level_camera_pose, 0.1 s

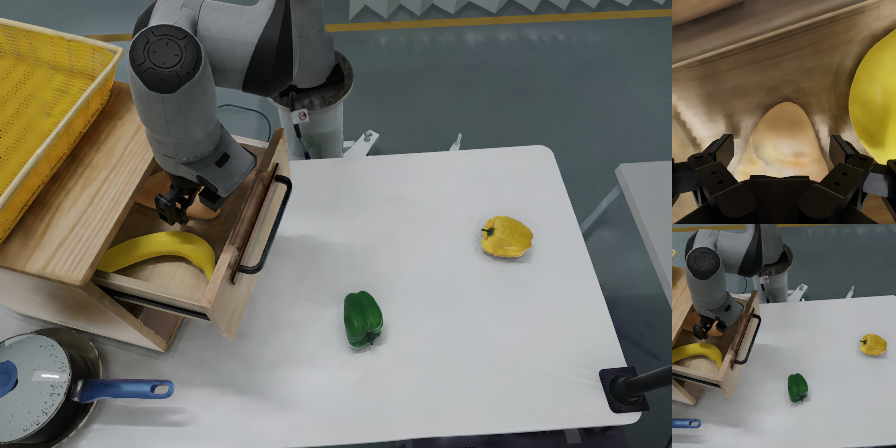R -231 644 400, -18 98 11, -54 0 -84, 85. Camera 884, -2 88 48, 100 2 0
R442661350482598511446500416085

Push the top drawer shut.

R443658350482598511448500415085
